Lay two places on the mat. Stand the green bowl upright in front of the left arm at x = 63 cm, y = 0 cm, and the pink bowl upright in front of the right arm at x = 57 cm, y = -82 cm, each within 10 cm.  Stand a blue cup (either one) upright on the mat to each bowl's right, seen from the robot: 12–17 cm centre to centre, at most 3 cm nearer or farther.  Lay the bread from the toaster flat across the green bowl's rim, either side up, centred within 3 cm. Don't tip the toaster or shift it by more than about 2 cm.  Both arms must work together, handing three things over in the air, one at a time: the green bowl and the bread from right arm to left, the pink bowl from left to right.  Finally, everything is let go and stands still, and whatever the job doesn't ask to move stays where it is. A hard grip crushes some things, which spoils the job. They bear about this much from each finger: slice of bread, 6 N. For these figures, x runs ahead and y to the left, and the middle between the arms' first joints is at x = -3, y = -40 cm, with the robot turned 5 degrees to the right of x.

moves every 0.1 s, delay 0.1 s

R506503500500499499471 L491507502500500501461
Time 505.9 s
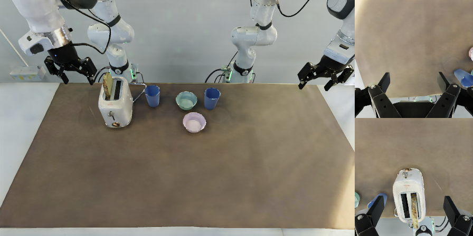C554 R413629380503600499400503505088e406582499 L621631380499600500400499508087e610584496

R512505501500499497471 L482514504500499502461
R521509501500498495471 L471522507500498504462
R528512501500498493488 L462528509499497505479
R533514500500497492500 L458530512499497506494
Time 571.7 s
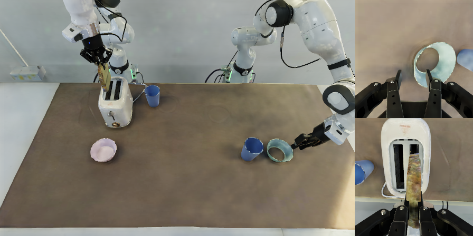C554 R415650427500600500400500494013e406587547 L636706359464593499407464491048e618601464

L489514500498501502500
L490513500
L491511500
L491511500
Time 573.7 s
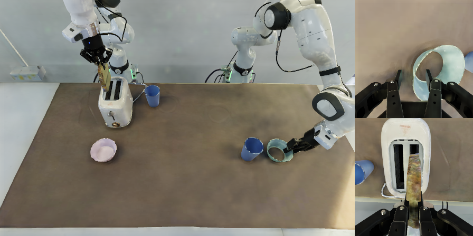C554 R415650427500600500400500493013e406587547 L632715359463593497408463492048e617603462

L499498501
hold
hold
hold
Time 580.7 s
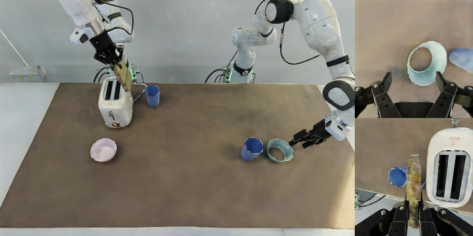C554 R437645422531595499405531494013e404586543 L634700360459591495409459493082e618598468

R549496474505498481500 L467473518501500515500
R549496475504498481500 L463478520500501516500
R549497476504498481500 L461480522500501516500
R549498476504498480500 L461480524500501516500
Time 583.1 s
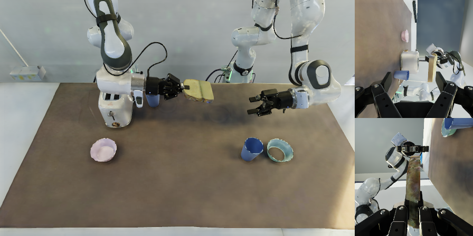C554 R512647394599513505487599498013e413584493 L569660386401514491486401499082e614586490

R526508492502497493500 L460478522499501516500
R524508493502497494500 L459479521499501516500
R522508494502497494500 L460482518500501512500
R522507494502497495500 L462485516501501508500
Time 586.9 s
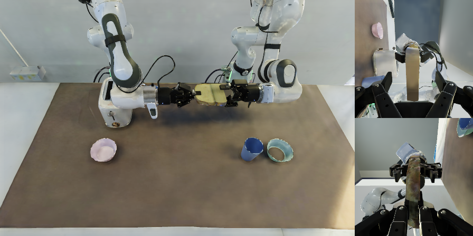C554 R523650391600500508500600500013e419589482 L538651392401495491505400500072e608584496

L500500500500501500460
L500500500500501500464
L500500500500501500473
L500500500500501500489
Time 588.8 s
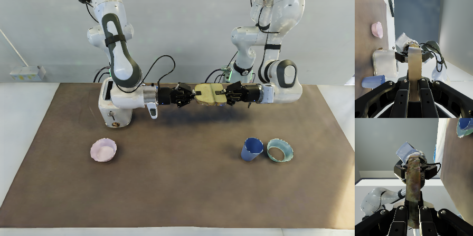C554 R523650391600500508500600500013e419589482 L538651392400495492505400500013e608584495

R499500500500500500535
R499500500500500500535
R491500499500500500535
R484500498500500500521
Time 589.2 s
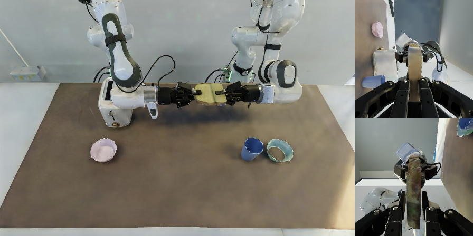C554 R523650391600500508500600500033e419589482 L538651392400495492505400500013e608584495

R472501498500500500508 L510500500500498499500
R462501500 L520500501500497498500
R457504508499498503500 L533501501501495497500
R455506515499498506500 L543500503501493497500
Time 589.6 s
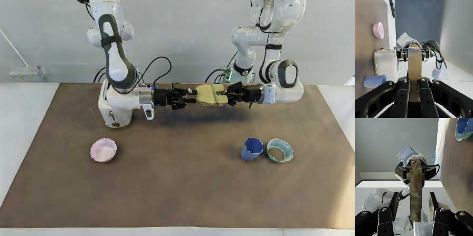C554 R516651388600500507500600500048e417588482 L542652391400497491503400500013e609584495

R462508523498497512500 L549498505501493496500
R468508528497497517500 L551496509501492496500
R474509532496497522500 L551496510502492496500
R477510533496497524500 L549497510502492496500
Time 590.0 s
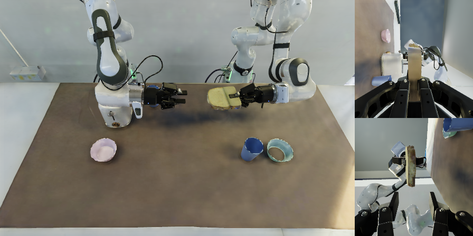C554 R508653391599511508489599498048e414586486 L555653389401501485500400499013e611584497

R479512535496497524500 L548499509502492496500
R480515536496497524500 L547501508501492496500
R481518536496498524500 L547503505501492496500
R480519536496498524500 L546505503501492496500
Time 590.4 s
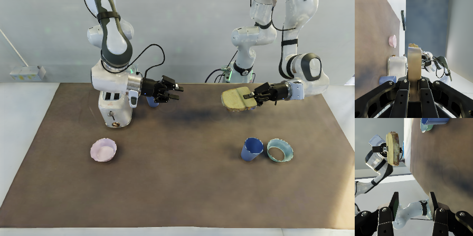C554 R503656398593535510465594494048e411583497 L570654389402506479495400497013e613583500

R480519536496498525500 L545506501502491496500
R479518535496497525500 L545507498502491496500
R479518535496497524500 L544509494502491495500
R478518534496497524500 L544512491502491495500
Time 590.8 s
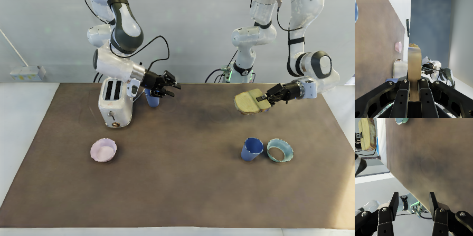C554 R498661406580560509441580489048e409581507 L585657388405510471491401494013e615583501

R477519534496498524500 L542515486502491494500
R477519534496498524500 L542519482502491494500
R477519533495498524500 L540522477502491494500
R476519533495497525500 L539525475502491494500
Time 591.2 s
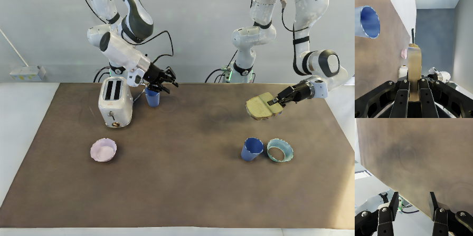C554 R494665414563577508424563485048e408581515 L597662385409516463486401492013e617584499

R475519532496497525500 L538527473502492494500
R474519532496498525500 L537528472502492494500
R473519530496498525500 L536528471501492494500
R472519529496498525500 L535528470501493494500
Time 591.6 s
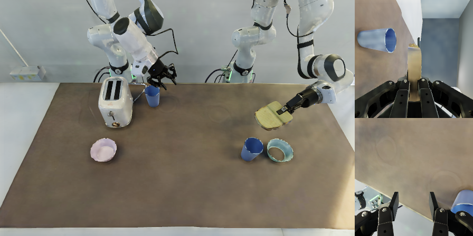C554 R491670422542590505412542480048e408581521 L608669378413522456482402487013e619586493

R470519529496498525500 L535528470500493494500
R469518530496498526500 L535528469499492494500
R468517529497498525500 L535528469499492494500
R468516528497498525500 L533528469499492495500
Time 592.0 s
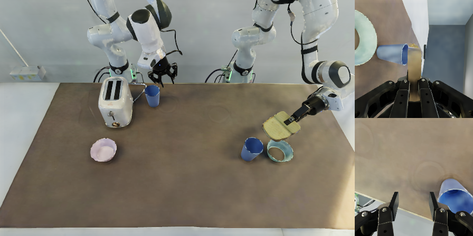C554 R488674428523597502405523477048e408581525 L616677371416527453478404484013e621588487

R469516524497499523500 L527528472499492496500
R469515520497499522500 L521528474498493497500
R471515516498499520500 L514526478497494499500
R472514513498499518500 L509524481496495500500
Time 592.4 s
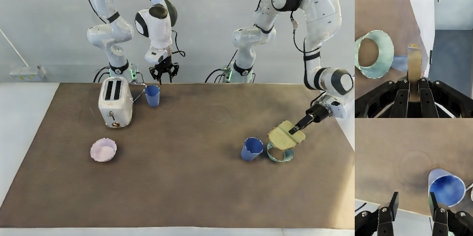C554 R484678435503600498403502475048e410582528 L623686366420533450474406480013e623592480

R475513509499499514500 L505520484496496501500
R477513507500500510500 L502517485497496501500
R478513504500500507500 L501513487497496501500
R479512503500500506500 L500510488496496501500
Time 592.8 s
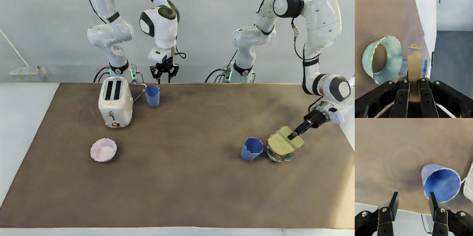C554 R482681438493600497404492475048e411582528 L623693363420533450474406480013e625595475

R480512501500500505500 L500508489496496500500
R482511500500500504500 L500507489496496500500
R484511499499500504500 L500506489496496500500
R485512499499500504500 L500506489496496500500
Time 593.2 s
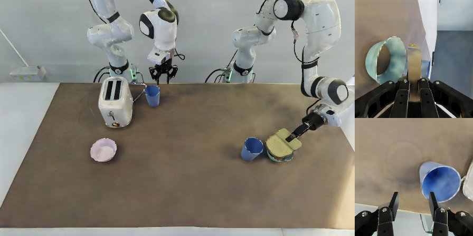C554 R480684439492600498404491475048e411582529 L623696363420533450474406480013e625596472

R485512499499500504500 L501507489497496500500
R485513498499500504500 L501508489497496500500
R485511498500500504500 L501505489497496501500
R486508497500499504500 L501503490497496501500
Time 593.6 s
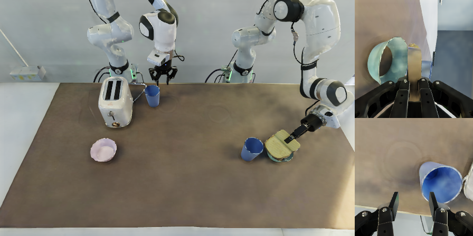C554 R479685439492600497404491475048e411582529 L622698362420533450474406480013e625597471

R487507497500499504500 L502501491496496500500
R488506497500499504500 L502500491496496500500
R488506497500499504500 L502499491496496500500
R488506497500499503500 L502499491497495501500
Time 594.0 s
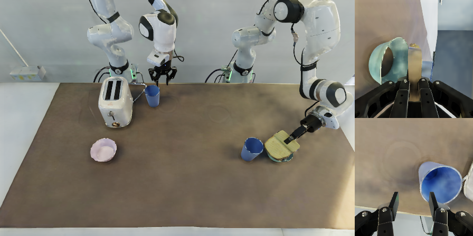C554 R479686439491600497404491475048e411582529 L622699362420533449474405481013e626598470

R490505498 L501500494498496501500
R493504499 L501500497
R497502500
L502499502
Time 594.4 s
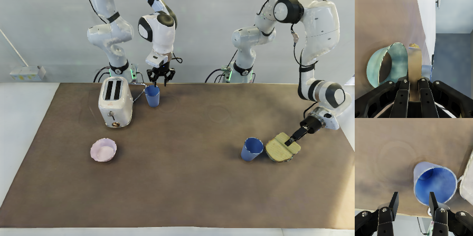C554 R476687439489599497404488475048e411582529 L622699359422531446475405482013e626598470

L501499503
L500499503
L498499502
L498499502
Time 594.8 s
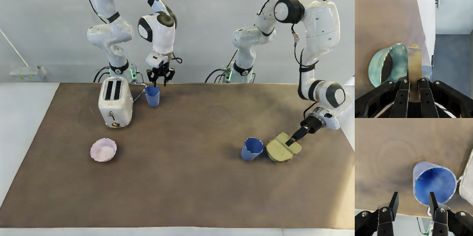C554 R476687439489599497404488475048e411582529 L623699359422531446475405482013e626598470

L498498501
L499498501
L499498501
L499498501
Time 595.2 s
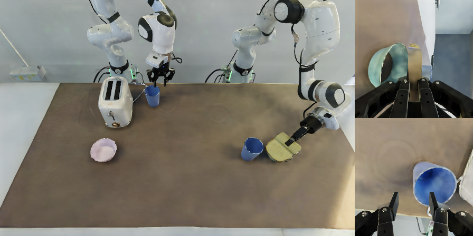C554 R476687439488599497404488474048e411582528 L623699359422531446475405482013e626598470

R500506500 L499498501500500499517
R499512500 L499498501500500499517
R498517499 L504498504503500494516
R498520499 L509499508507500489500
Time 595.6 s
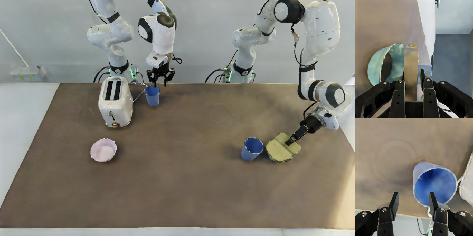C554 R476689439489599497404488474048e411582528 L623699359422531446475405482028e626598471

R498519499 L512500511511501485500
R498517499 L512499515514502483500
R498514499 L515498517515502482500
R498512499 L518499519515501482500
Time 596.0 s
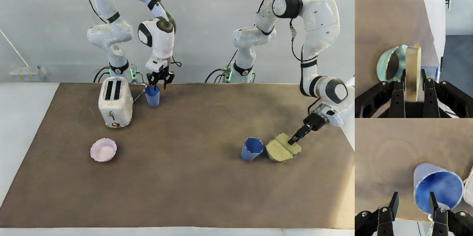C554 R475694439489599498404489474048e412582526 L627699361427545448463411475030e624595475

R498511499 L525497524514501482500
R498510499 L531495527514501483500
R498510498 L531486527512500486500
R498510498 L529478525510500489500
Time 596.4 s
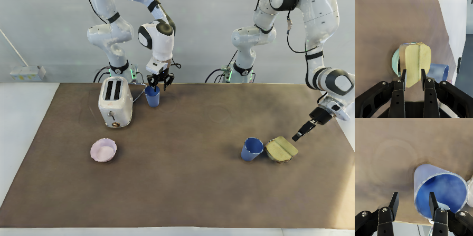C554 R475697439489599498404489473048e413582525 L635696367437563455447423465030e621590482

R498510498 L525471522508500491500
R497510498 L521470520508500492500
R498508498 L514477516507501494500
R498506498 L511480514507501495500
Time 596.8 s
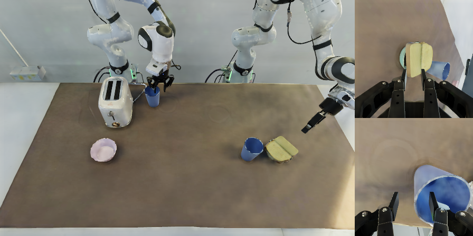C554 R475699439489599498404489473048e413582524 L642687372443570457442428461030e620587489

R498504499 L510485513507501496500
R498503499 L510487512507501496500
R498502499 L510488511506501496500
R499502499 L508490509506501497500
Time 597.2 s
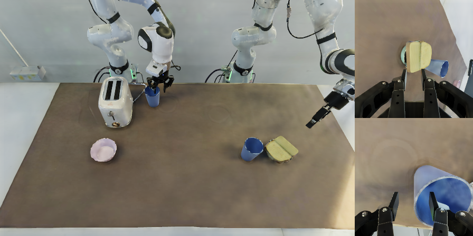C554 R475700438489599498404489473048e413581523 L645682374445572458440431460030e620586493

L507491508506501497500
L507492507506501498500
L508492507506501497500
L509492507506502497500
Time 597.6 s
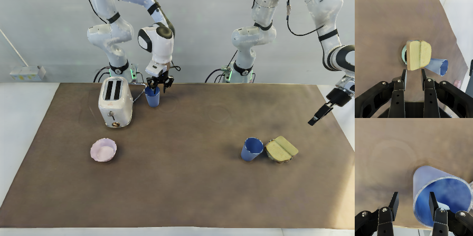C554 R475700438489599497404488474048e413582523 L646679376446573459439432459030e619585495

L509491506506501497500
L508493505505501498500
L506495504505501498500
L505498504505501498500
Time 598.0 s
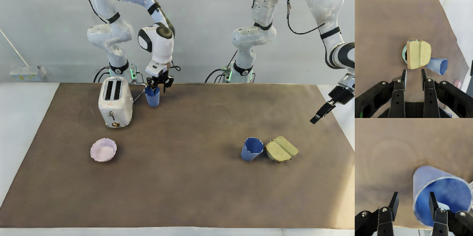C554 R475700438489599497404488475048e413582523 L647677376446574459439433459030e619585496

L505500504505501498500
L505500504505501498500
L505500504505501498500
L504499502504501499500
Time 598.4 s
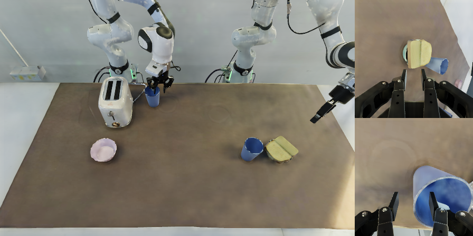C554 R475700438489599497404488475048e413582523 L647677377447575461438434458030e619585496

L503499500503501499500
L501501499
L501503498
L501504498
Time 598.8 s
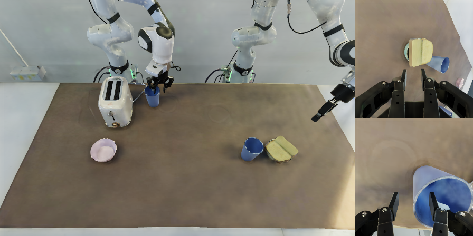C554 R475700438489599497404488475048e413582523 L648676378447577463437436456030e619585496

L501504498
L501504499
L501502499
hold
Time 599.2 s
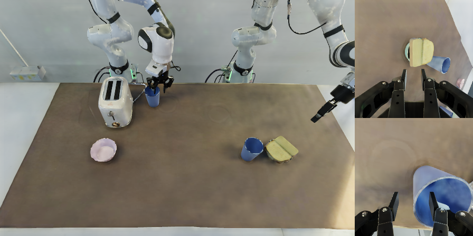C554 R475700438489599497404488475048e413582523 L648677377447577464437436456030e619585495

hold
hold
hold
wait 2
R500499500500500500460
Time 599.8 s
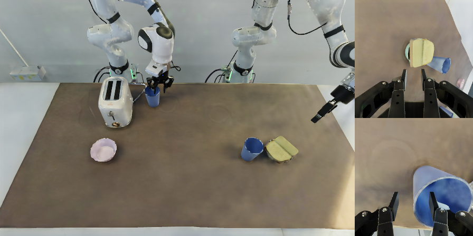C554 R475700438489599497404488475048e413582523 L648677377447577464437436456030e620585495

R500499500500500500460
R500499500500500500460
R500499500500500500469
R500499500500500500485
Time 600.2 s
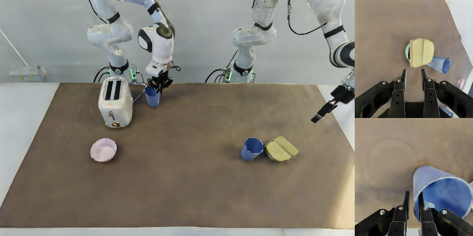C554 R475700438489599497404488475011e413582523 L648677377447577464437436456030e620585495

R500499500500500500492
hold
hold
hold
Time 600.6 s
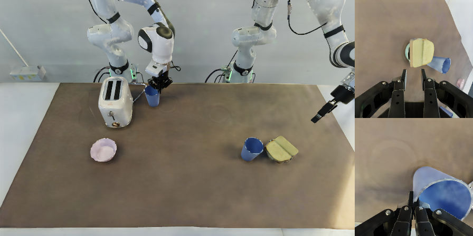C554 R475700438489599497404488474003e413582523 L648677377447577464437436456030e620585495

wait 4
R500490500
R500481500
R499468496
R497458493
R494458483
R492462474
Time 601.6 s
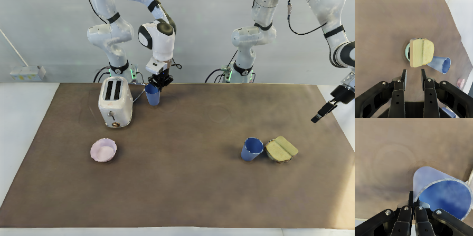C554 R476691435489599497404489476003e413581523 L648677377447577464437436456030e620585495

R489472465
R489480460
R491486457
R494490455503498501497
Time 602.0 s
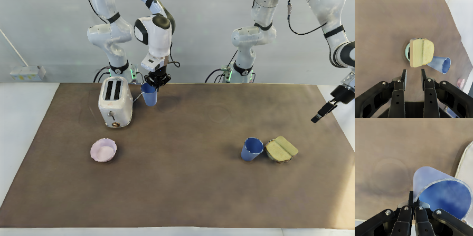C554 R472683424489599494403488477003e413581521 L648677377447577464437436456030e620585495

R496492454503498501497
R497492453503498501497
R498491453503497500497
R498490454503497500497
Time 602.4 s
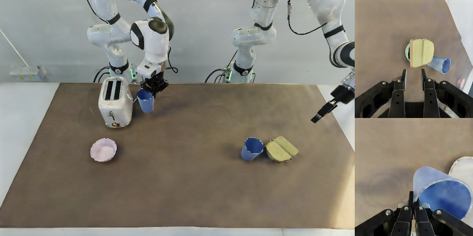C554 R470680410488599494403487478003e414581511 L648677377447577464437436456030e620585495

R497489454503497500497
R496489454503497501497
R495489454503497501497
R494490454503497500497
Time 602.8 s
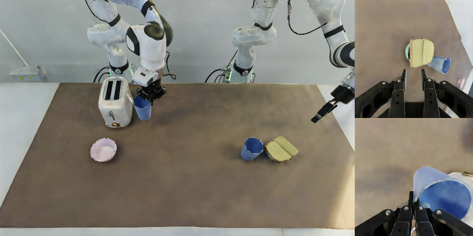C554 R468676396488599494403487477003e415583500 L648677377447577464437436456030e620585495

R491490454503497500497
R489491455503497500497
R485492456503497500497
R483492458503497500497
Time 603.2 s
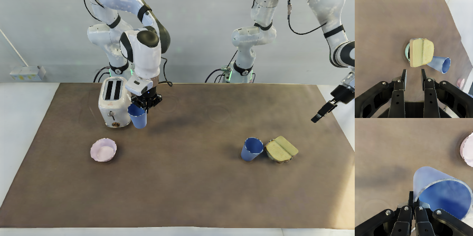C554 R464673382488599495403488477003e415585491 L648677377447577464437436456030e619585495

R479493460503497500497
R476494462502497500497
R472495466502497500497
R469496469502497500497
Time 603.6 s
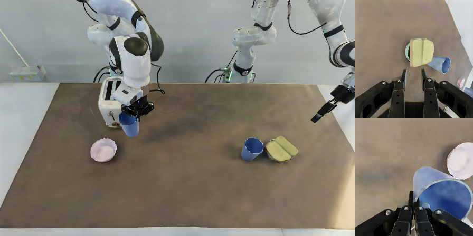C554 R457671372489599495403488478003e415587484 L648677378447577464437436456030e619585495

R466498473502497500497
R464499476502497500497
R462500481502497500497
R460501484502497501497
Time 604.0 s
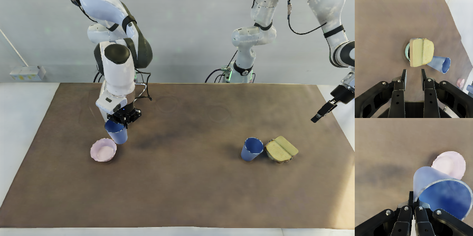C554 R445671363489599496403488478003e413589479 L648677378447577464437436456030e619585495

R459502489502496500497
R459503491502496500497
R459504494502496500497
R459505496501497499497
